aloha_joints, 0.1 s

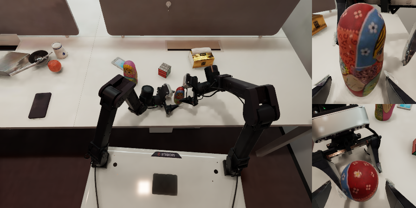R joints 16 104 65 -25 -49 -56, 349 -73 85, 7 80 -60, 99 -11 -4, 79. L joints -32 124 47 61 37 12, 350 -43 31, 33 -92 -23, -94 -34 1, 87. Camera -187 45 866, 51 2 -86, 6 -100 1
[-0.561, 2.162, 0.820, 1.072, 0.638, 0.204, 0.99, 0.271, 1.819, 1.142, -0.429, -0.855, -0.975, 0.90]

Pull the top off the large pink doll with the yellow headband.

[-0.447, 2.010, 0.608, 1.123, 0.739, 0.237, 1.00, 0.175, 1.767, 1.223, -0.659, -0.923, -1.140, 0.91]
